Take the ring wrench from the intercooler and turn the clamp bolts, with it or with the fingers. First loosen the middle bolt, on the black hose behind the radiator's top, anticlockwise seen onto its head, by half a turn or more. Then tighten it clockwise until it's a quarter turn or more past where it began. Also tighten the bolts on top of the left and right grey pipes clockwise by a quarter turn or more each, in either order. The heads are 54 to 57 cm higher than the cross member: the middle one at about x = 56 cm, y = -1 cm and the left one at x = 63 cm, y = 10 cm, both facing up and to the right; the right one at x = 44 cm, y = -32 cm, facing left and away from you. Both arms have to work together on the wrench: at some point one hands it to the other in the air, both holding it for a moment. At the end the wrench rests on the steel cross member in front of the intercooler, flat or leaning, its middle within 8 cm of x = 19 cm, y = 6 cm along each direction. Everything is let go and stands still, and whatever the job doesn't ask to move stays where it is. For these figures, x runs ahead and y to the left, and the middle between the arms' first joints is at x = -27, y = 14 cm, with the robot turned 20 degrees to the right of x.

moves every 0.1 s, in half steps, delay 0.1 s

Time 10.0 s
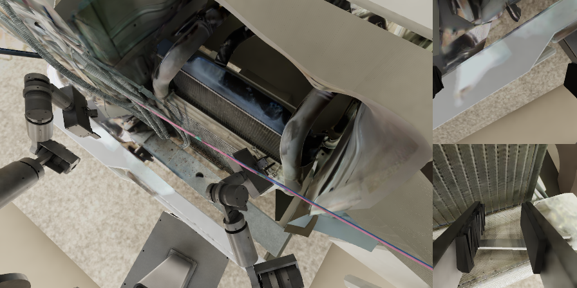C572 R554710299571554545554500416029e535696197 L377711336501600498533498406096e339699310

Re510494511
Re512498508
hold
hold
hold
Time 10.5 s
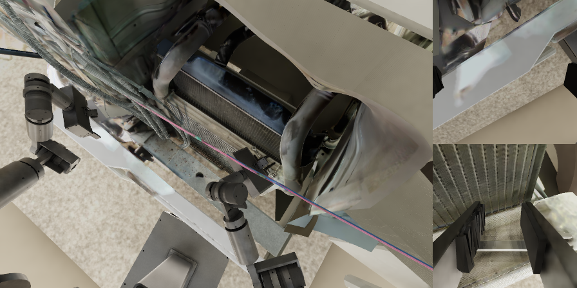C572 R554710299572554544552500415029e536695198 L377711336501600498533498406096e339699310

hold
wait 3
R500502500
R498504500
R498506500
R498506500
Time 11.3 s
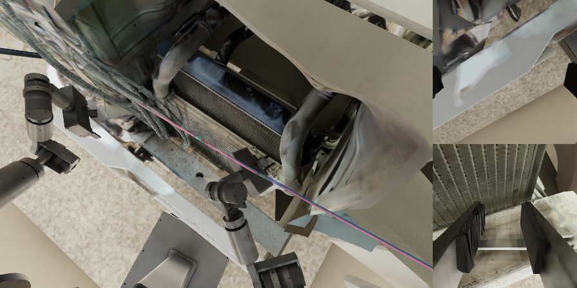C572 R554710299572554544552500415029e536695199 L377711336501600498533498406096e339699310

hold
R500502500e515500506
R500504500e517500505
hold
R500504500
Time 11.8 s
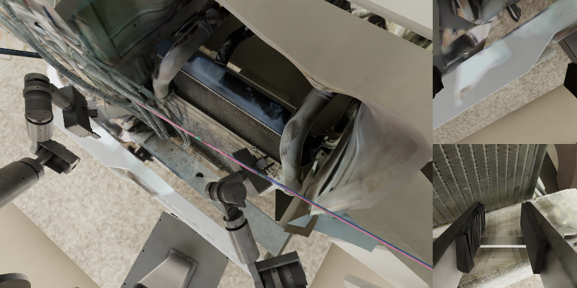C572 R554711299572554544552500415029e537695199 L377711336501600498533498406096e339699310

R500504500
R500504500
R498504500
R498504498
R500500500
hold
R500500498
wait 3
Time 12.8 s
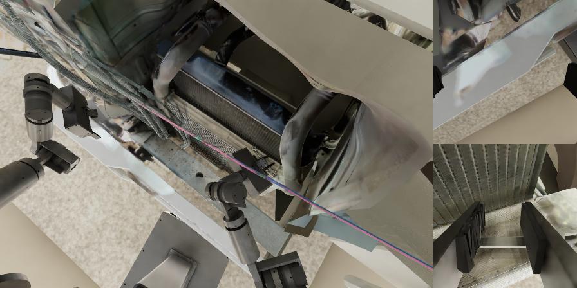C572 R554711299572554544552500415029e537695199 L377711336501600498533498406096e339699310

R495502497
R493500495
R493500495
R493500495
R493500495
R491500495
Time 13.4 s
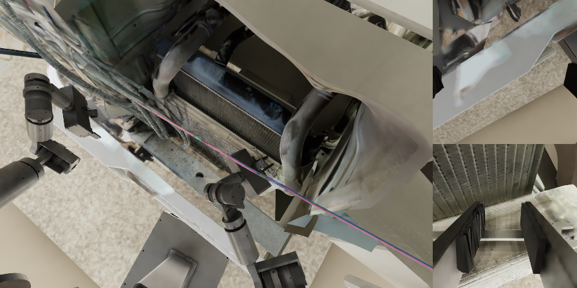C572 R553711298572554544552500415029e537695199 L377711336501600498533498406096e339699310

R491500495e511500504
R493500497e513500506
R495498497
R491500495
R495494497
